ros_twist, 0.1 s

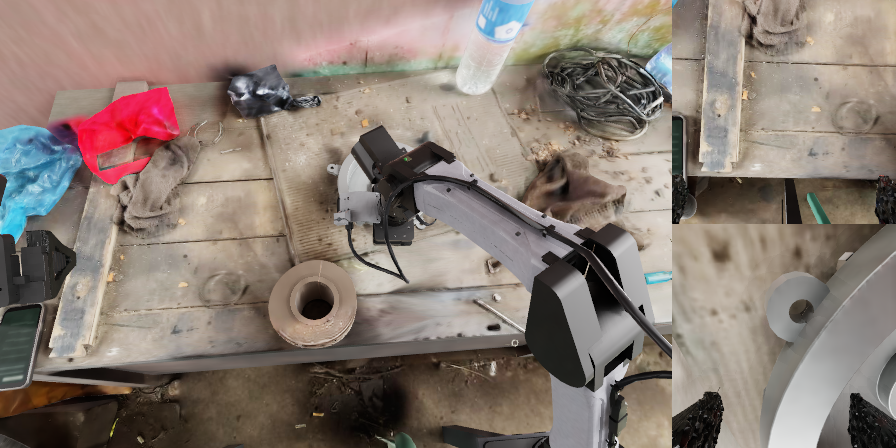R 410 -104 34, 17 -2 -98, 98 -9 17, 63. L 274 352 296, 45 0 -90, 1 -100 0, 94. Camera 109 17 704, 42 -3 -91, -7 -100 0

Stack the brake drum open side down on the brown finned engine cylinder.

right_twist: {linear: {x: 0.000, y: 0.000, z: 0.000}, angular: {x: 0.00, y: 0.00, z: 0.00}}
right_gripper: {position: 0.062}
left_twist: {linear: {x: 0.000, y: 0.000, z: 0.000}, angular: {x: 0.00, y: 0.00, z: 0.00}}
left_gripper: {position: 0.094}
